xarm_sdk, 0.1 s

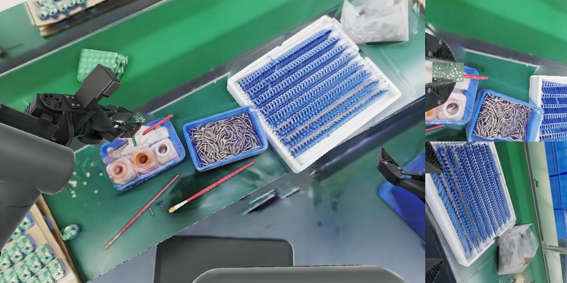R 369 -337 222, 78 20 -59, 24 -97 -1, 108. L 389 264 169, 34 -37 -86, -74 -68 1, 29. Camera 161 56 854, 27 2 -96, 8 -100 0
right.set_servo_cartesian([368.9, -336.7, 221.6, -179.4, -53.9, 13.3])
right.set_gripper_position(850)
left.set_servo_cartesian([388.8, 263.8, 168.6, 179.7, -30.1, -47.1])
left.set_gripper_position(227)

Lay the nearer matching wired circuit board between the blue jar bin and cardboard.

left.set_servo_cartesian([365.7, 292.0, 167.7, 179.7, -30.1, -45.7])
left.set_gripper_position(0)
